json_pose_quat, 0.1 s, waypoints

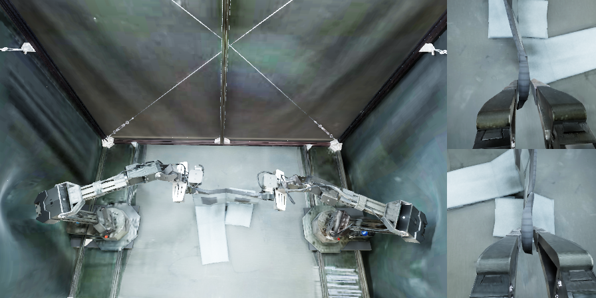R 91 -152 214, 4 67 -74, 100 -7 -1, 11. L 110 104 215, -3 -56 -83, -100 6 0, 12. Camera -225 13 1247, 45 -1 -89, 1 -100 2
{"right": {"position": [0.091, -0.152, 0.214], "rotation": [0.250, -0.685, -0.634, -0.259], "gripper": 0.011}, "left": {"position": [0.110, 0.104, 0.215], "rotation": [0.212, 0.656, -0.696, 0.200], "gripper": 0.012}}

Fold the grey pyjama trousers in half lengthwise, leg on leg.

{"right": {"position": [0.093, -0.148, 0.284], "rotation": [0.258, -0.682, -0.627, -0.274], "gripper": 0.000}, "left": {"position": [0.114, 0.115, 0.285], "rotation": [0.208, 0.658, -0.696, 0.198], "gripper": 0.000}}
